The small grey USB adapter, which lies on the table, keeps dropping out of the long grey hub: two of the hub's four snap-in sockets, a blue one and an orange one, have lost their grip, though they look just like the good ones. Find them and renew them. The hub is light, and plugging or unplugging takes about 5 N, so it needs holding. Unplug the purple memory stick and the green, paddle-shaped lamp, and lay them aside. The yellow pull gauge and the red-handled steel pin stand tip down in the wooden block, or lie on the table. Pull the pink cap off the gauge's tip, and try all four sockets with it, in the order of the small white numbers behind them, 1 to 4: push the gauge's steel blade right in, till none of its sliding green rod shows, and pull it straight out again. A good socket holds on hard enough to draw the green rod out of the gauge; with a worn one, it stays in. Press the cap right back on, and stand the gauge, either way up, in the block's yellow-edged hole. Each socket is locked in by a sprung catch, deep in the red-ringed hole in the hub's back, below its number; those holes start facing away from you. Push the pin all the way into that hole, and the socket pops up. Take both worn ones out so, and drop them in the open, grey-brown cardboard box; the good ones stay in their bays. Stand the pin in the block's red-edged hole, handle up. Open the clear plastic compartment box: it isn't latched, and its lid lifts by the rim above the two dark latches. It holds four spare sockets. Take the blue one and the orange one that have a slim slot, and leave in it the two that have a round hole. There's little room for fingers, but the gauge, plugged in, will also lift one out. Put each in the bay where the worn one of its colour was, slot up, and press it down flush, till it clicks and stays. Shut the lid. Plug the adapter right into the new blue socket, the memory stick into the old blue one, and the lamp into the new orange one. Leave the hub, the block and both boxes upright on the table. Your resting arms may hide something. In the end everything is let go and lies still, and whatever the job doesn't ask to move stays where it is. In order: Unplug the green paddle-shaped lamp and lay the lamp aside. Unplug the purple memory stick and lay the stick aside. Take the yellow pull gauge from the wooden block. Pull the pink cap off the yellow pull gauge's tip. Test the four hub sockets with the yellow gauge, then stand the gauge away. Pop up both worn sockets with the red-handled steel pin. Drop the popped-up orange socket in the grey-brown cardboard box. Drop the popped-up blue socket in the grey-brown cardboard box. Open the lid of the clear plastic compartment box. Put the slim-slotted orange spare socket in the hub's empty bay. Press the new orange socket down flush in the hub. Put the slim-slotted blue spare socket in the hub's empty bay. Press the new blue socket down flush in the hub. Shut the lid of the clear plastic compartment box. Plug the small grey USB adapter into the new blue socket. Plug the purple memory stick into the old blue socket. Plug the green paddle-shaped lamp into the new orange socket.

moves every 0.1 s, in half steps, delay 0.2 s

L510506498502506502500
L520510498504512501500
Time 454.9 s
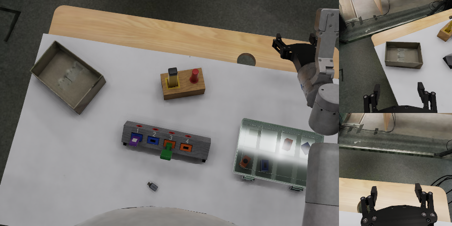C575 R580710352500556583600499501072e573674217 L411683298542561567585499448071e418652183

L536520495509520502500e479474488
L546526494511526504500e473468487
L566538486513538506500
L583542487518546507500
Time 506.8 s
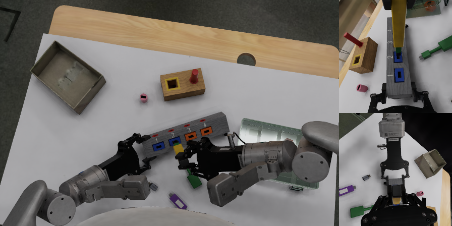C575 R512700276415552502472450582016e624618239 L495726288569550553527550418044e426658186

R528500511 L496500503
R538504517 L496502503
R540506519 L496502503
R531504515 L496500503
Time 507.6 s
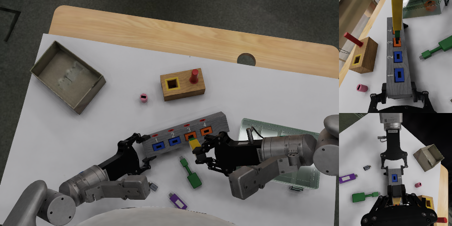C575 R521700279415552502472450582016e626616235 L495726288568550553527550418044e426658186

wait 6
R498504502
R499506504
R496506503500498502490
R494504503
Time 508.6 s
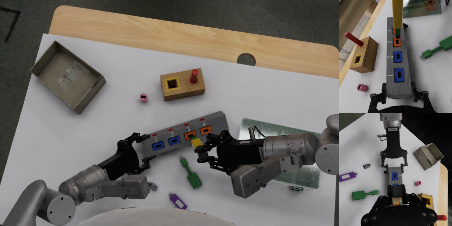C575 R522700279415552503472450582016e626616235 L495726288568550553528550418044e426658186

R494506503
R494504501
R496504501
R496504503
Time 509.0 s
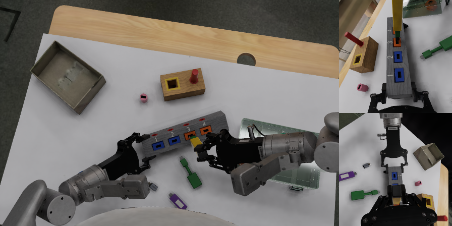C575 R522701280414552502472450582016e625617237 L495726288568550553528550418044e426658186

R496506503
R497510505
R495514507
R496518509
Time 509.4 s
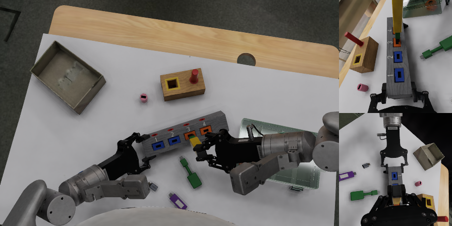C575 R521702280414551502472450582016e625617237 L495726288568550553528550418044e426658186

R498516509
R497514507
R497510505
R498508502
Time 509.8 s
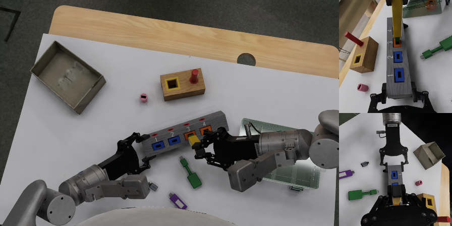C575 R521704282414551502472450582016e623619239 L495726288568550553528550418044e426658186

R498506502
R498506502
R498506502
R498506502
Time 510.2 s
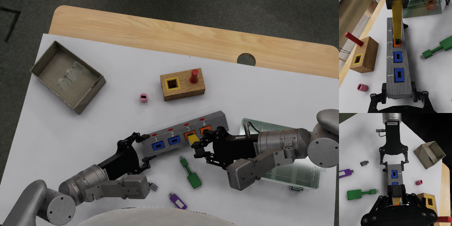C575 R521705283414551502472450582016e623619240 L495726288568550553528550418044e426658186

R498506502
R498506502
R498506502
R498504500
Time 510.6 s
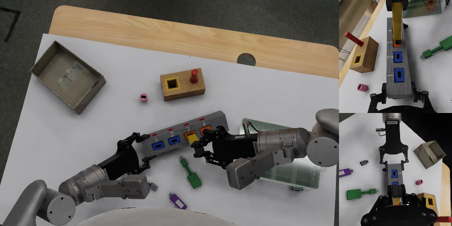C575 R521706283414551502472450582016e623620240 L495726288568550553528550418044e426658186

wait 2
R498504502
R498508502
R499508504
R499508504
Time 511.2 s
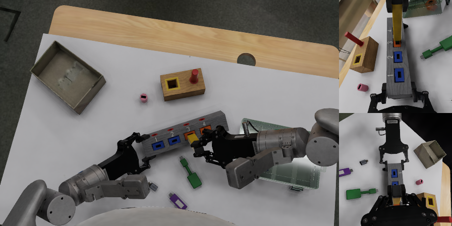C575 R520707283414551502472450582016e622620241 L495726288568550553528550418044e426658186

R499508504
R497508505
R497510505
R499512504
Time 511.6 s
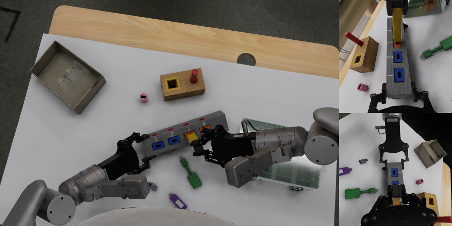C575 R520708284414551502472450582016e622621242 L495726288568550554528550418044e426658186

R500512502 L504500497
R502510502 L503500495
R504510501 L503500495
R504510501 L503500495
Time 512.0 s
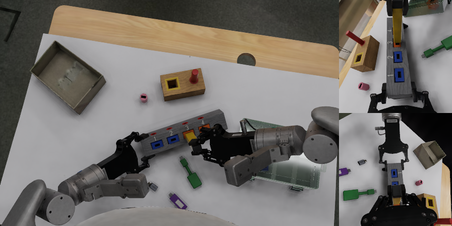C575 R519708284413550502472449581016e621621242 L494726289568550554528550418044e426658186

R504510501 L503500495
R504510501 L503500495
R504510501 L503500495
R504510501 L503500495
R504510501 L504500497
R504510501 L504500497
R504510501 L504500497
R504510501 L504500497
R504510501 L504500497
R506502497 L504500497
R507494493 L504500497
R508488488
R506482489
R504480489
R504478489
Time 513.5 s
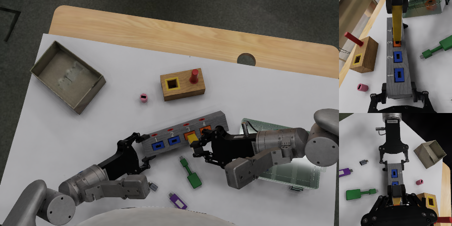C575 R520706283414551502472450582016e622620241 L495726288568550553527550418044e426658186

R504478489
R504480491
R504480491
R504478489
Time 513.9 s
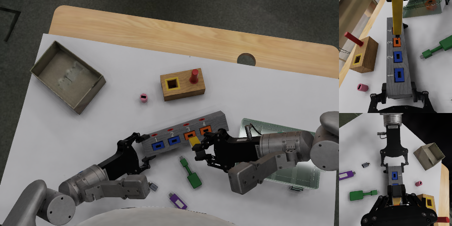C575 R521703281414551502472450582016e624618238 L495726288568550553527550418044e426658186

R505482493
R508486497
R517494505
R526500509
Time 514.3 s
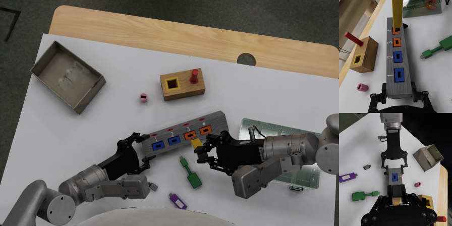C575 R522699279414551502472450582016e626616235 L495726288568550553527550418044e426658186

R534506516
R535506516
R531504515
R525502512
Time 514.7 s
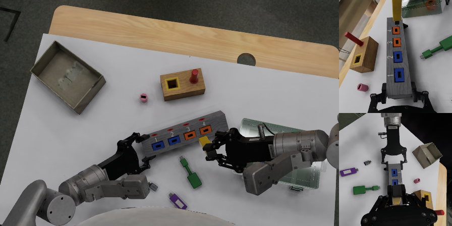C575 R527699281414551502472450582016e627615234 L495726288568550553528550418044e426658186

R513500506
R505500503
hold
hold
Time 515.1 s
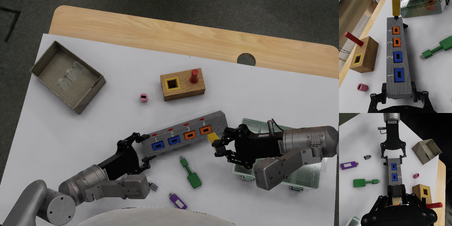C575 R531700283414551502472450582016e627615233 L495726288568550553528550418044e426658186

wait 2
R497510505499498504490
R494520511
R492526514
R492522512498498502490
R495516507
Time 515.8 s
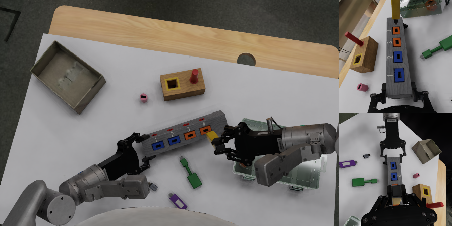C575 R531702284413550501472450582016e626616236 L495726288568550553528550418044e426658186

R495512505
R497506505
R496504503
R496502503
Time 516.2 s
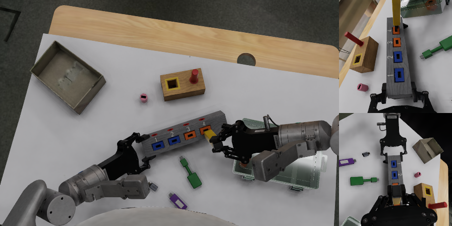C575 R530705286413549500472450582016e624618239 L495726288568550553528550418044e426658186

R496502503
R496504503
R496504503
R498504502
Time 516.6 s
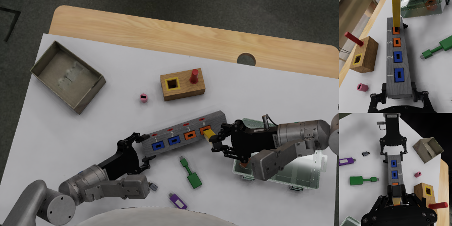C575 R530706286413549500472450582016e623619239 L495726288568550553528550418044e426658186

R498504502
hold
hold
hold
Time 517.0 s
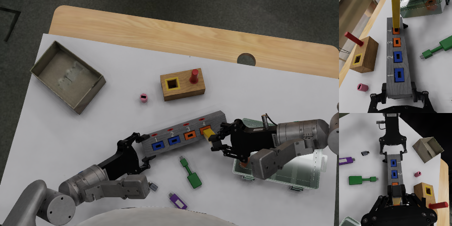C575 R530707286413549500472450582016e623619240 L495726288568550553528550418044e426658186

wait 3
R498502500
R498504502
R498504502
R498506502
R499508504
R499508504
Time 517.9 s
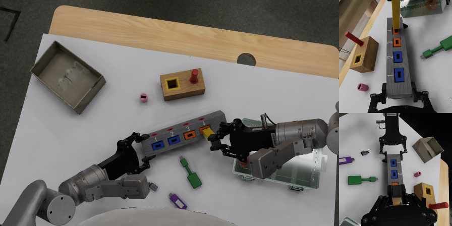C575 R530707287413549500472450582016e623620240 L495726288568550554528550418044e426658186

R500508502
R500508502
R499510504
R499512504
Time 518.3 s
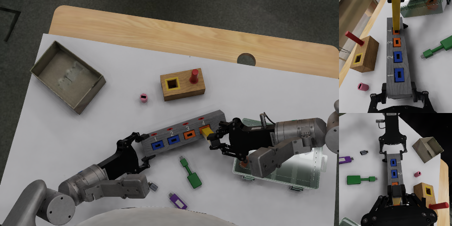C575 R529708287413549500472449582016e622620241 L494726288568550554528550418044e426658186

R501512504
R504512501 L503500495
R504512501 L503500495
R507512503 L503500495
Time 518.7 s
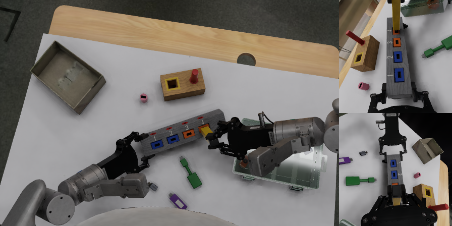C575 R528708288412548500472449581016e622621242 L494726289568550554528550418044e426658186

R507512503 L503500495
R507512503 L503500495
R507512503 L503500495
R507512503 L503500495
R507512503 L504500497
R507512503 L504500497
R507512503 L504500497
R507512503 L504500497
R507512503 L504500497
R508504499 L504500497
R509496494 L504500497
R510488490 L504500497
R510482490
R508480490
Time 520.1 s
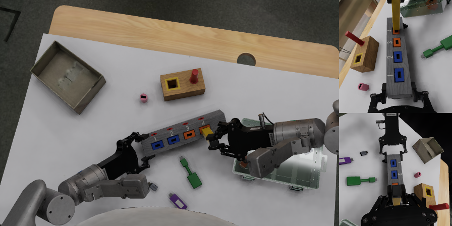C575 R529707287413549500472450582016e622620241 L495726288568550554527550418044e426658186

R507478493 L496500503
R507478493 L496500503
R507478493 L496500503
R507478493 L496500503
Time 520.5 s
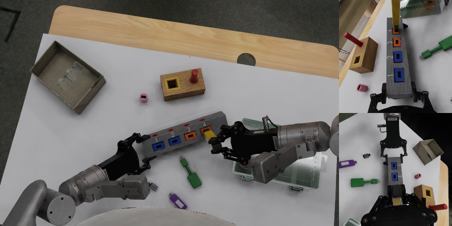C575 R530704284413549500471450582016e624618238 L495726288569550553527550418044e426658186

R507476493 L496500503
R506476491 L496500503
R506480491 L496500503
R505488495 L496500503
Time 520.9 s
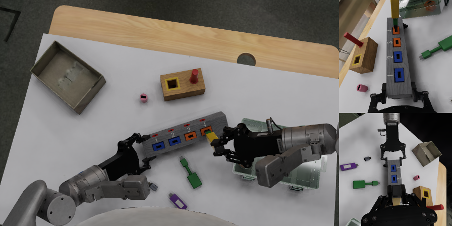C575 R531700283413549500472450582016e626616235 L495726288569550553527550418044e426658186

R504496499
hold
hold
hold
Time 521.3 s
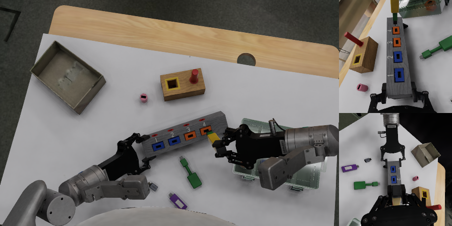C575 R531698282413549500472449582016e627614233 L495726288568550553527550418044e426658186

R495494507496504499490
R489486516492508499490
R473478531486512501490
R462472546482516499490
R453476553479520498490
R449484556477520496490
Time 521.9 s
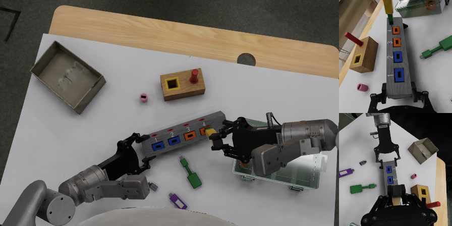C575 R528695287413550503479457588016e626614236 L495726288568550553527550418044e426658186

R445498563473522497490
R441508574471526497490
R442518572471526499490
R444522569474524501490e453538552
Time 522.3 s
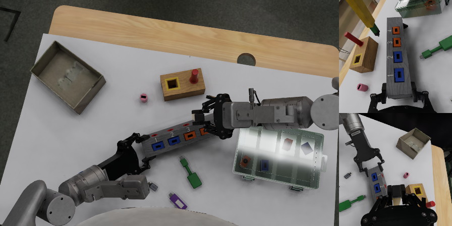C575 R519694299416553509495476597016e621615245 L495726288568550553527550418044e426658186

R454520557478520502490e458538538
R459516544480516504490
R473514529486510503490
R480508522492506501490
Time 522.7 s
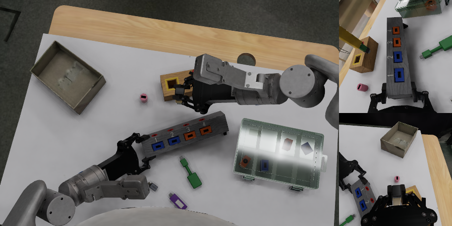C575 R509697313417554513512494599016e613620254 L495726288568550553527550418044e426658186

R490504510
R494500503
hold
hold
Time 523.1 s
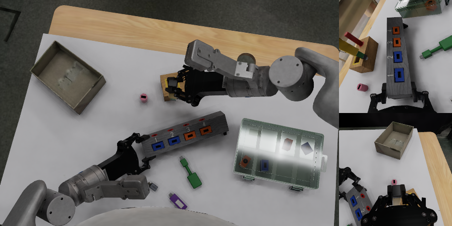C575 R506699317417555514516499599016e610622257 L495726288568550553527550418044e426658186

R484500501
R472502503
R454502506500502500490
R445502508
R434502508
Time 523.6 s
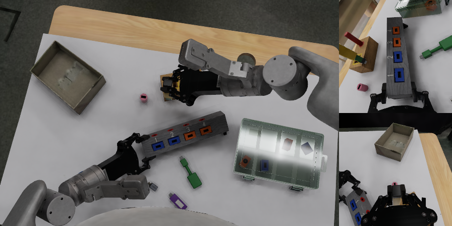C575 R503699317418555514516499599016e607623259 L495726288568550553527550418044e426658186

R432502508500502500490
R450502505
R468502502
R487506505e490516500
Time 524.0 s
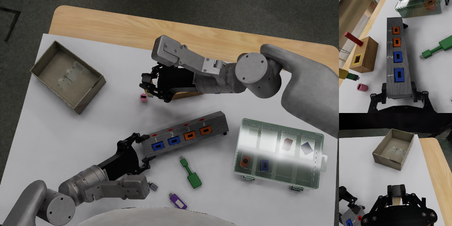C575 R491699319418555515518499598016e601626263 L495726288568550553527550418044e426658186

R491506504e493516497
R496510499
R498512498
R500508500
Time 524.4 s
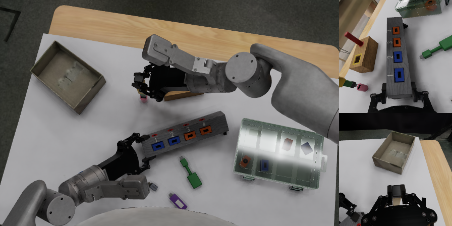C575 R488700320418555516518499598016e599628264 L495726288568550553527550418044e426658186

R500508498
R500506498
R500508498
R500510500
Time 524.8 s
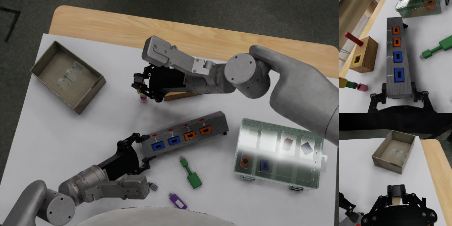C575 R488702320418555516518500598016e598629264 L495726288568550553527550418044e426658186

R500514498
R500516498
R502518498
R502520498
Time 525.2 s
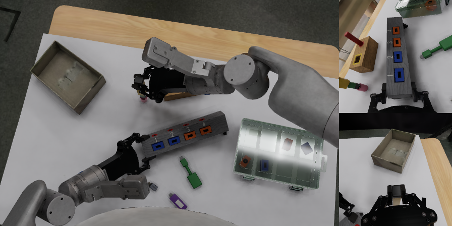C575 R487703320418555516518499598016e597630264 L495726288568550553527550418044e426658186

R501520496
R501516496
R502512498
R502510498
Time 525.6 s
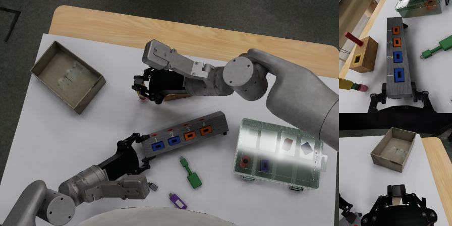C575 R487706320418554516518499598016e596631264 L495726288568550553527550418044e426658186

R502510498
R501510496
R501510496
R502510498
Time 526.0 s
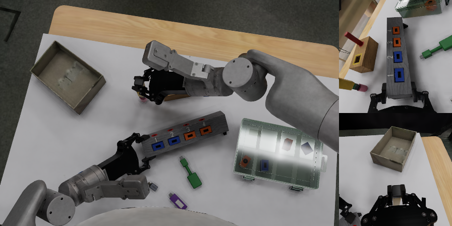C575 R487707320418554516518499598016e596632264 L495726288568550553528550418044e426658186

R502510498
R501508496
R503506495
R502506498
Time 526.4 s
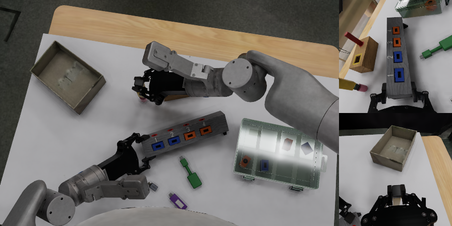C575 R487708320418554516518499598016e596632264 L495726288568550553528550418044e426658186

R502506498
R502506498
R503504495
R503504495
R502504498
R502504500
R502504500
R502504500
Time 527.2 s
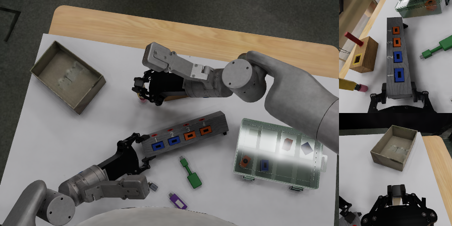C575 R487708320418555515518499598016e596632264 L495726288568550553528550418044e426658186

R502504500
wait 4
R502502500
R502504500
R502506500
R500508500
R500508500
R500506498
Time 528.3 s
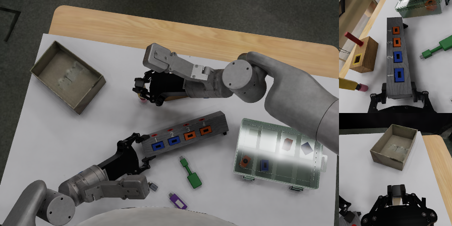C575 R488709320418555516518499598016e596632264 L495726288568550553528550418044e426658186

R502506500
R502506500
R502506498
R502506498
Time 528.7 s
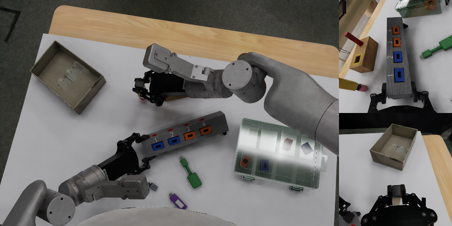C575 R487709320417554516518499598016e595633264 L495726288568550553528550418044e426658186

R502506498
R502506498
R502506498
R502506498
R502506498
R502506498
R502506498
R502506498
R502506498
R502506498
R502508498
R502508498
R502508498
R502508498
R502508498
R502508498
R502508498
R502508498
R502508498
R502508498
R504508497
R504508497
R504508497
R502508498
R502498498
R504488497
R504478497
R501468504
R497466507
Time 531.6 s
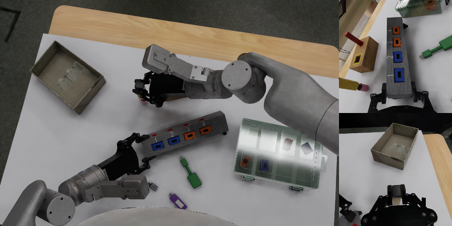C575 R488709319418555515518500598016e596632264 L495726288568550553528550418044e426658186

R499468506
R499478506
R499486506
R497490505
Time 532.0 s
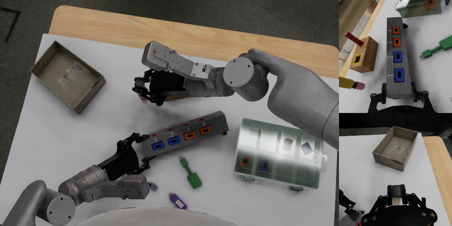C575 R488705319418556515518500598016e597630264 L495726288568550553528550418044e426658186

R497492505
R497492505
R497492505
R497492505
R497490505
R498492502
R498494502
R498496502
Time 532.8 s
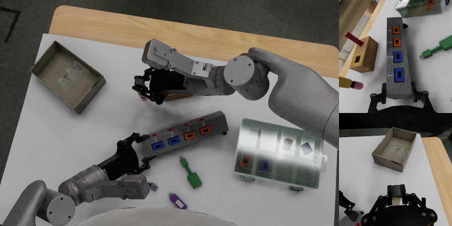C575 R488704319418555515518499598016e598630264 L495726288568550553528550418044e426658186

R500496502
R500496502
R498496500
R498496500
R500496500
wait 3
R510492498496496503490
R521488494494492503490
R541484490494488501490
R550482487494484503490
R553484490496484501490
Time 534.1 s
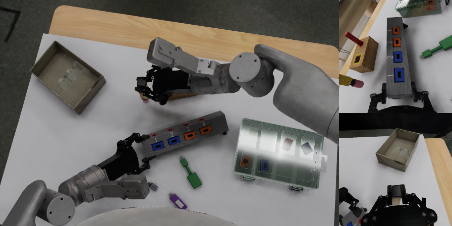C575 R490702318416554510513503599016e599629264 L495726288568550553528550418044e426658186

R550488493498486500490
R546488496500486500490
R546492497500488498490
R553490500504486497490
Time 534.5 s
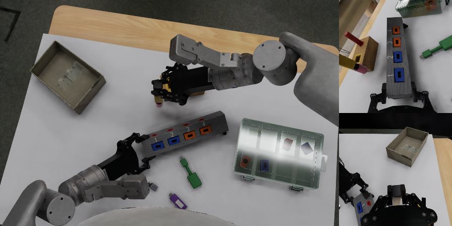C575 R499698315415553498501505600016e602625262 L495726288568550553528550418044e426658186

R561488501506484499490
R562490505506486499490e514498489
R558492506506488497490e514500489
R542492504504492499490
